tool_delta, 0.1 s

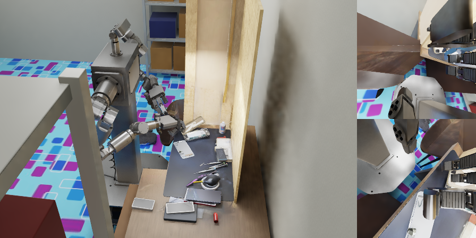R -65 1256 1689, -9 98 17, -99 -8 -9, 86, tips -59 -50 146, -81 -137 145, -76 -187 143, -6 -90 64. L -118 1221 1889, 21 97 -7, 55 -18 -82, 105, tips -60 58 143, -83 173 130, -63 202 126, -11 105 33. Camera 1291, 0 56 83, 100 0 0

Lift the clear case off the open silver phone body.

R506512502499499499498t500500500i500501500m498497499r500500500 L500500500500500500503t500500500i500500500r500500500
